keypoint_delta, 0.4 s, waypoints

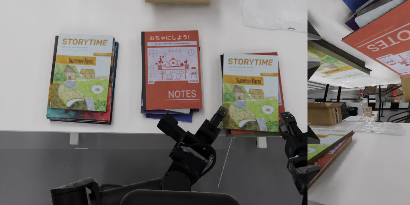R 389 1097 191, -16 50 85, 11 87 -48, 36. L 196 1100 208, 51 50 70, 30 -87 40, 36. Camera 1152, 0 98 22, 100 0 0

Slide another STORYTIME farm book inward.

R496499468497498502497505496 L506498462505495500502503498
